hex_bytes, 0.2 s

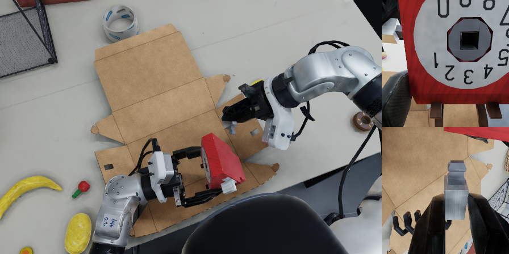R 73 538 226, -70 70 -13, -69 -71 -11, 16. L 41 555 131, 96 -13 24, 22 -16 -96, 74. Camera 674, 0 93 36, 100 0 0

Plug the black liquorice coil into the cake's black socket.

7F29248AE62F88A892FFF800800800800800800974
